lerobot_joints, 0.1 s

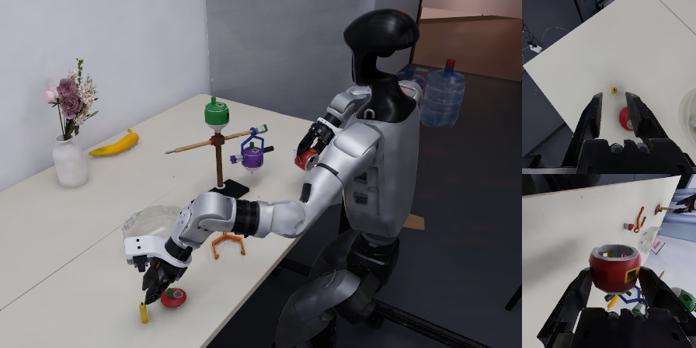R joints -15 -75 21 -35 -33 -30 33, 208 -72 117, 30 68 -67, 6 68 73, 60. L joints -23 62 32 34 -61 69 28, 248 487 80, 38 45 -81, 77 -63 1, 33. Camera -264 889 718, 46 -72 -52, -84 -54 0
{"right_j1.pos": -15.5, "right_j2.pos": -75.4, "right_j3.pos": 21.4, "right_j4.pos": -35.0, "right_j5.pos": -32.8, "right_j6.pos": -30.3, "right_j7.pos": 32.9, "right_grip.pos": 70, "left_j1.pos": -23.0, "left_j2.pos": 61.7, "left_j3.pos": 31.9, "left_j4.pos": 34.3, "left_j5.pos": -61.5, "left_j6.pos": 68.7, "left_j7.pos": 28.2, "left_grip.pos": 38}

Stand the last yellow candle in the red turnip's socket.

{"right_j1.pos": -15.5, "right_j2.pos": -75.4, "right_j3.pos": 21.4, "right_j4.pos": -35.0, "right_j5.pos": -32.8, "right_j6.pos": -30.3, "right_j7.pos": 32.9, "right_grip.pos": 53, "left_j1.pos": -22.9, "left_j2.pos": 60.7, "left_j3.pos": 28.3, "left_j4.pos": 37.1, "left_j5.pos": -58.8, "left_j6.pos": 64.6, "left_j7.pos": 23.8, "left_grip.pos": 37}
